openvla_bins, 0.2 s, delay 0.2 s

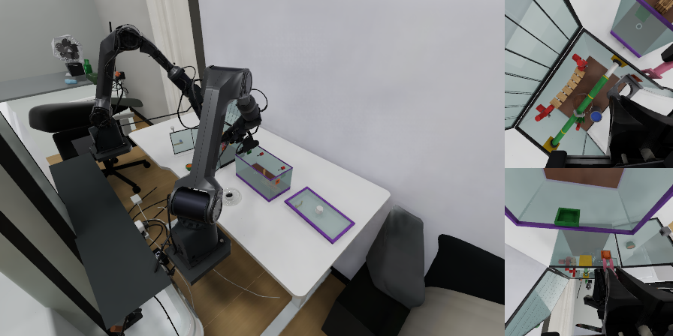R -102 -110 967, -46 28 84, -71 46 -54, 9. L -158 -134 1033, 33 73 59, -14 66 -74, 10. Camera 653, 0 -79 -61

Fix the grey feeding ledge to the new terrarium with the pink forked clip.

128 128 129 129 127 127 0 129 126 128 128 128 128 0
